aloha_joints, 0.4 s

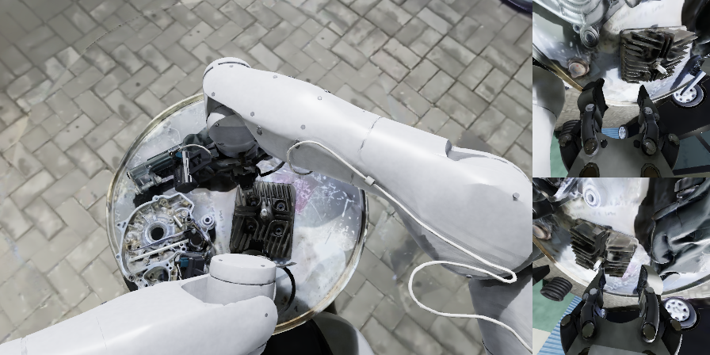R joints 29 -92 -42 -53 37 -42 73, 485 -29 110, -13 5 -99, 98 -13 -13, 56. L joints 138 73 -151 -119 -175 16 51, 316 3 113, 20 -11 -97, 88 -41 23, 53. Camera 277 -7 765, 28 -9 -96, -32 -95 -1
[2.417, 1.282, -2.642, -2.069, -3.054, 0.271, 0.898, 0.44, 0.506, -1.599, -0.740, -0.922, 0.651, -0.725, 1.280, 0.47]

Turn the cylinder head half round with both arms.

[2.740, 1.332, -2.906, -1.890, -3.060, 0.193, 1.217, 0.44, 0.502, -1.597, -0.749, -0.935, 0.639, -0.720, 1.266, 0.47]
